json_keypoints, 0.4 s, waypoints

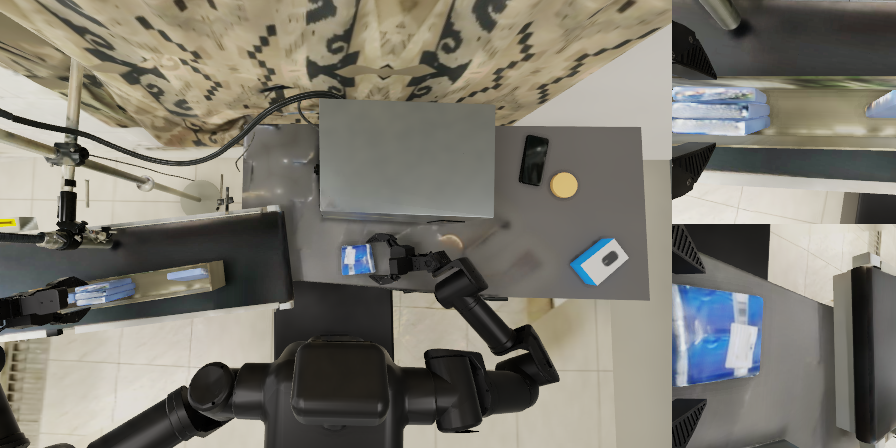R 238 -110 40, -5 70 -71, 100 8 1, 107. L 150 684 236, 0 -1 -100, -99 -14 0, 60. Camera 303 4 1089, 5 -1 -100, 0 -100 1
{"right": {"points": [244.3, -193.9, 125.9, 174.5, -114.9, 40.1, 301.5, -104.8, 40.8]}, "left": {"points": [149.9, 685.0, 356.3, 110.4, 678.4, 236.3, 189.4, 689.9, 236.3]}}

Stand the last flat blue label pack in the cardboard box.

{"right": {"points": [241.7, -166.2, 95.7, 173.6, -86.4, 10.8, 296.8, -76.7, 11.0]}, "left": {"points": [149.6, 685.1, 356.2, 109.8, 678.4, 236.1, 189.8, 690.0, 236.2]}}
